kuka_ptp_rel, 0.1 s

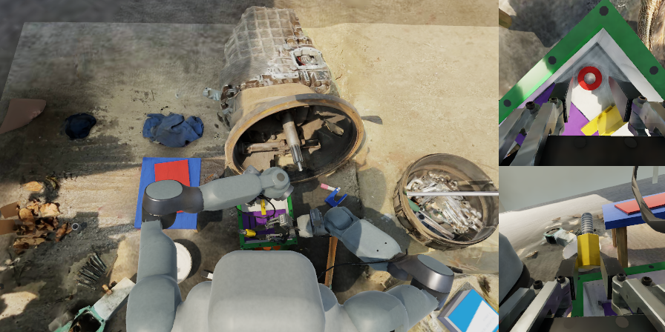R joints -37 48 -40 76 45 23 -57, 300 22 242, -12 98 -17, 98 9 -16, 24. L joints 2 -80 69 -72 -148 -36 -80, 455 38 153, 12 28 -95, 82 -57 -6, 41. Camera 7 17 1583, 38 1 -93, 2 -100 -1

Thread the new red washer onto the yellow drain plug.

R: GRIP(0.0)
L: PTP_REL {A1 0.15, A2 -0.09, A3 0.00, A4 0.29, A5 0.00, A6 0.13, A7 0.16}
L: GRIP(42.2)
